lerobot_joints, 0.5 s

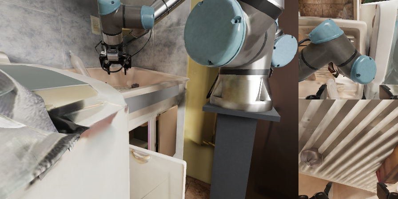R joints 128 -58 96 -129 -131 90, 529 151 643, 42 -50 -76, 78 62 2, 74. L joints 72 -126 112 -102 -82 -17, 374 270 964, 45 0 -89, -1 100 0, 88. Camera -3 688 660, 53 -82 -20, -84 -54 0
{"right_j1.pos": 127.6, "right_j2.pos": -58.3, "right_j3.pos": 95.9, "right_j4.pos": -129.2, "right_j5.pos": -130.5, "right_j6.pos": 89.5, "right_grip.pos": 85, "left_j1.pos": 72.1, "left_j2.pos": -125.9, "left_j3.pos": 112.5, "left_j4.pos": -102.4, "left_j5.pos": -81.7, "left_j6.pos": -16.5, "left_grip.pos": 100}

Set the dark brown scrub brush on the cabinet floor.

{"right_j1.pos": 127.1, "right_j2.pos": -53.5, "right_j3.pos": 87.0, "right_j4.pos": -122.6, "right_j5.pos": -129.8, "right_j6.pos": 93.7, "right_grip.pos": 91, "left_j1.pos": 72.1, "left_j2.pos": -125.9, "left_j3.pos": 112.5, "left_j4.pos": -102.4, "left_j5.pos": -81.7, "left_j6.pos": -16.5, "left_grip.pos": 100}
